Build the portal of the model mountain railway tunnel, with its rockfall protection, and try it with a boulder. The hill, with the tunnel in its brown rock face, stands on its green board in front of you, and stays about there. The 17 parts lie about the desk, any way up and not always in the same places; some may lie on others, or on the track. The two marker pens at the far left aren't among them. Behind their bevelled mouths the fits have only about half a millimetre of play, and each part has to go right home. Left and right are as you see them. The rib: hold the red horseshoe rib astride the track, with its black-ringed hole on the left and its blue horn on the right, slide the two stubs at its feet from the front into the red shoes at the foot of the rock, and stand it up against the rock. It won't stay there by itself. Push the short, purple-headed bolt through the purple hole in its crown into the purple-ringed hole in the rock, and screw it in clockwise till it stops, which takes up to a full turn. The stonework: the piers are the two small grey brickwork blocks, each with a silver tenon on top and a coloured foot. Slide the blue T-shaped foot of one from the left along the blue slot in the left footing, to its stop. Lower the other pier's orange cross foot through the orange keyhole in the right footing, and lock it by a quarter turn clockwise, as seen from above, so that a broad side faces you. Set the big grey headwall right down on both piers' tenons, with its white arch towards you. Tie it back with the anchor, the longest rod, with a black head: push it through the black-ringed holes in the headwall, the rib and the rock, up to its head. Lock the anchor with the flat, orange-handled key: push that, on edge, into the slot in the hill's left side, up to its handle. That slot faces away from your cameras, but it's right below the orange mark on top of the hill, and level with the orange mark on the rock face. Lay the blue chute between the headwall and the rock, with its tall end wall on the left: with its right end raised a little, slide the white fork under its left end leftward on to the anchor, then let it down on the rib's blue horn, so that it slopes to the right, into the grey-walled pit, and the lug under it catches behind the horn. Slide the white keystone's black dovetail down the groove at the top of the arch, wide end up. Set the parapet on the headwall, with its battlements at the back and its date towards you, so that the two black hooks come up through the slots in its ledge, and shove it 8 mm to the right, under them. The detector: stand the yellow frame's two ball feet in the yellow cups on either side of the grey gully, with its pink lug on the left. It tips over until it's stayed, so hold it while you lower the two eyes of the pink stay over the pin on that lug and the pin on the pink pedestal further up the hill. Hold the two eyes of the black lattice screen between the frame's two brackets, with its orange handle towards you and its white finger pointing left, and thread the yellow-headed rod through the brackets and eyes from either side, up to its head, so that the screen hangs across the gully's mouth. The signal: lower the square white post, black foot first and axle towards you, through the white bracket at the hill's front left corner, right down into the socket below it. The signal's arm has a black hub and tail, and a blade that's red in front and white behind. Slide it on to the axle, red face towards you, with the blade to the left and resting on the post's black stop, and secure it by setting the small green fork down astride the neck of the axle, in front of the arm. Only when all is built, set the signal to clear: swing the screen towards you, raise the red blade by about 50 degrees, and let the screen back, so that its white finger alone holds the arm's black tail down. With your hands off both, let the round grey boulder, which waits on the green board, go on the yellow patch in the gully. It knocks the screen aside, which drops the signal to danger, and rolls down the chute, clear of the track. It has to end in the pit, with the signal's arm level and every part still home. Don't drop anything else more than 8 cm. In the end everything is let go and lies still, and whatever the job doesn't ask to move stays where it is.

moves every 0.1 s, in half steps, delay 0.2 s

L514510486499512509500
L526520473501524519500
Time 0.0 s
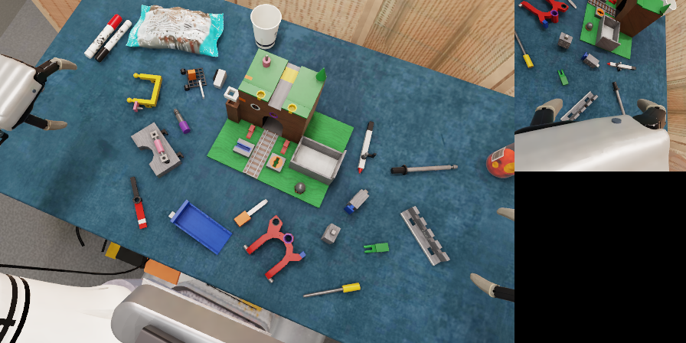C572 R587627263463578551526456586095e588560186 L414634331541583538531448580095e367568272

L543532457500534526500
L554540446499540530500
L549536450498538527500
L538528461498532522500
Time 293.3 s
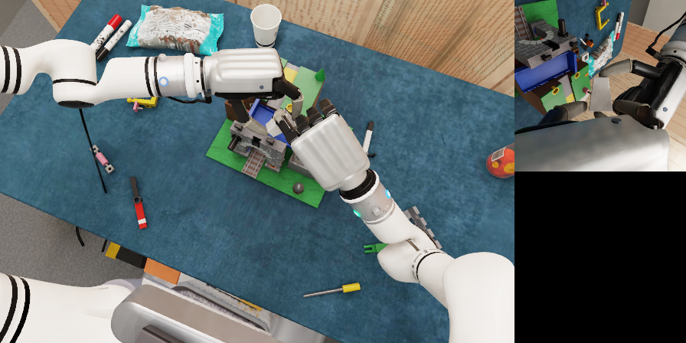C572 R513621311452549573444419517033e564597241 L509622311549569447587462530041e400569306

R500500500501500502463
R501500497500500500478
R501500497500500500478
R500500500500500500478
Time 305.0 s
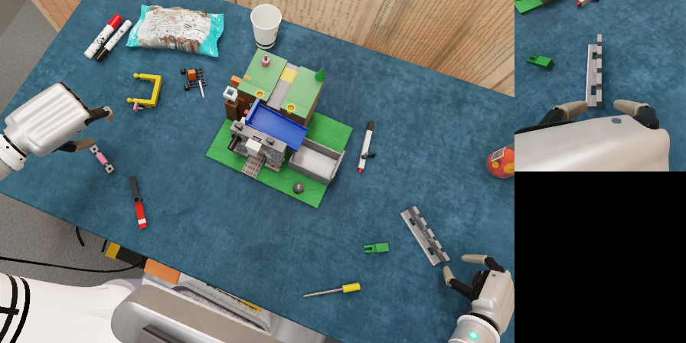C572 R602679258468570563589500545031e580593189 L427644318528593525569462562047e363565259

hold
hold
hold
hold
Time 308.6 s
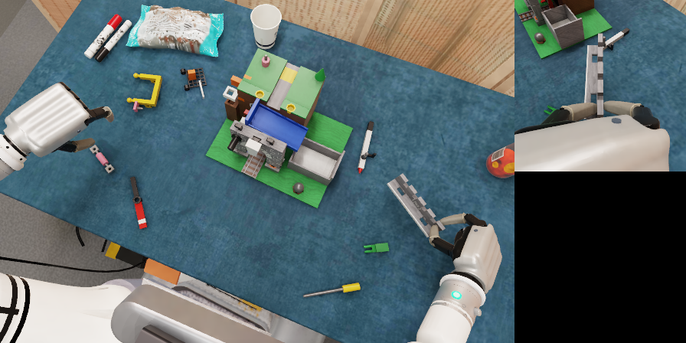C572 R582659280461569561584499555006e584590198 L427644318528593525569462562047e363565259

R406452566501486504499
R401454565501484504499
R398460562501482502499
R397464561501482502499
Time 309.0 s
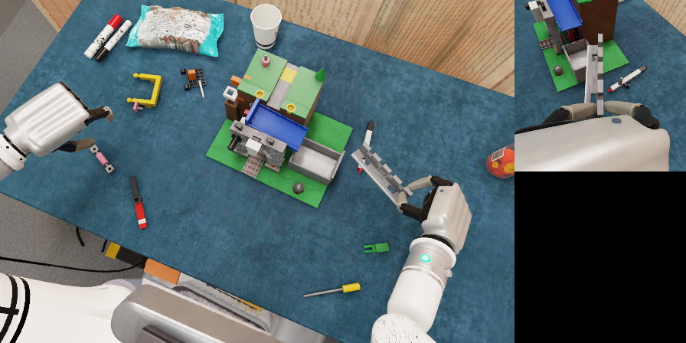C572 R563649294454569556577499564006e582593210 L427644318528593525569462562047e363565259

R394468558499482503499
R390470555499480503499
R389478551499478503499e459504581
R388484549498476501499e456498578
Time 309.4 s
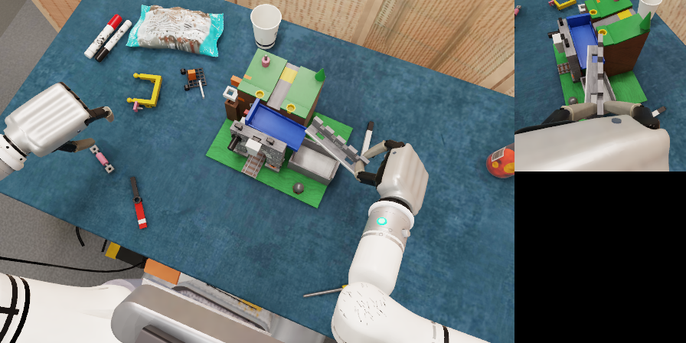C572 R542642306446569549567500574006e575596226 L427644318528593525569462562047e363565259

R390500544497474499499
R389510540496472500499
R414530528495476498499
R436542519497482499499
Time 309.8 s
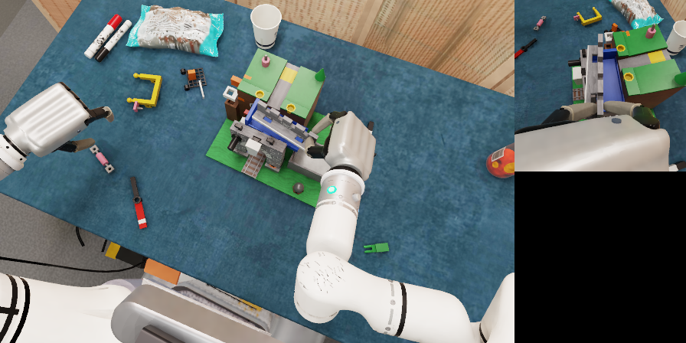C572 R519642315439570536552501585006e567597238 L427644318528593525569462562047e363565259

R473532507499490498499
R487510501
hold
hold
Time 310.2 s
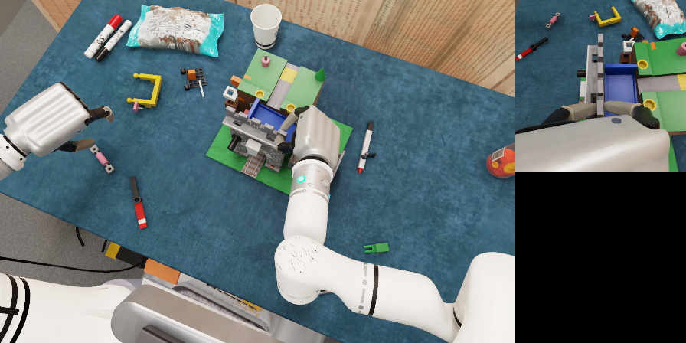C572 R511647318436571531545501589006e563598242 L427644318528593525569462562047e363565259

hold
R499506496506500498499
R497512493510498498499
R499512492506498498499
R501510497
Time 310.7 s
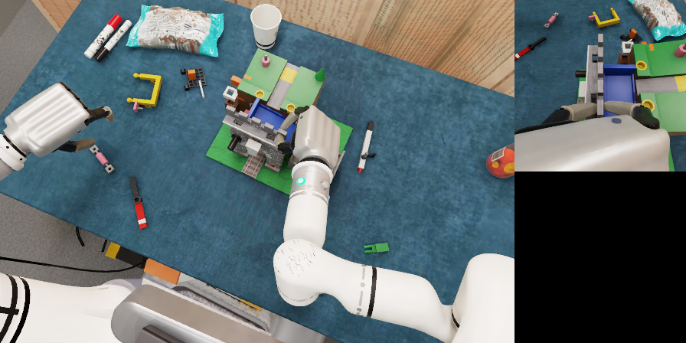C572 R511648317436570533544498590006e563599241 L427644318528593525569462562047e363565259

R499510503
R501516502
R501514502
R500508500e497492510
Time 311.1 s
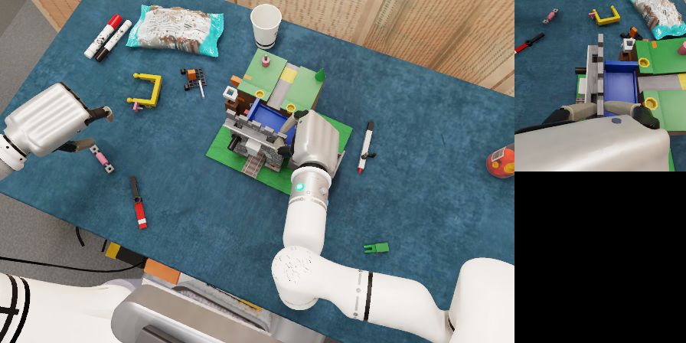C572 R511650317437570534544497590006e563600241 L427644318528593525569462562047e363565259

R500504500e498492512
hold
hold
hold
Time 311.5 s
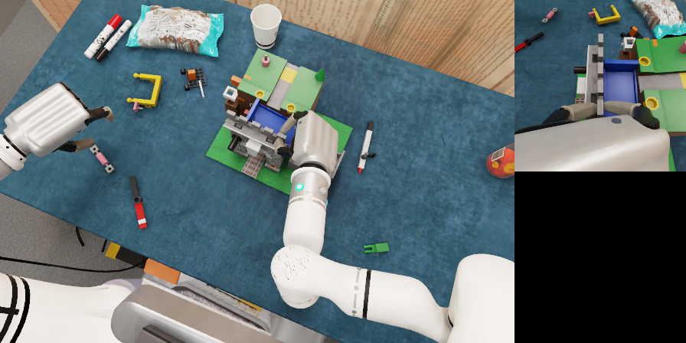C572 R511651318437570533544497590006e562599241 L427644318528593525569462562047e363565259

R502508499502500499499
R502514499
R501514497
R505506496
R510502492
